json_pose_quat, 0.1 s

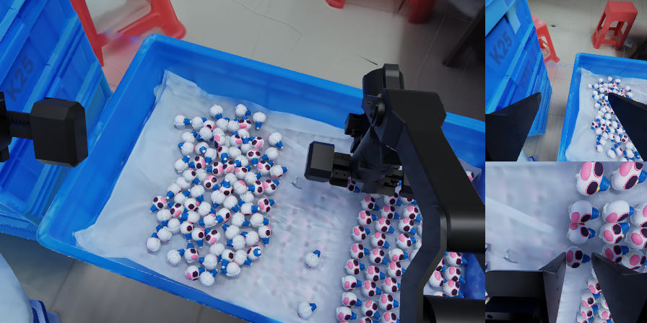R 426 -194 16, -2 1 -100, -3 -100 -1, 31. L 358 233 282, 75 1 -66, 1 -100 1, 86. Camera 161 -42 670, 39 7 -92, 17 -99 0
{"right": {"position": [0.426, -0.194, 0.016], "rotation": [0.003, -1.000, 0.015, 0.011], "gripper": 0.031}, "left": {"position": [0.358, 0.233, 0.282], "rotation": [0.001, 0.911, 0.008, 0.412], "gripper": 0.086}}

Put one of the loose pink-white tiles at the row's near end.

{"right": {"gripper": 0.029}, "left": {"rotation": [0.001, 0.911, 0.007, 0.413]}}
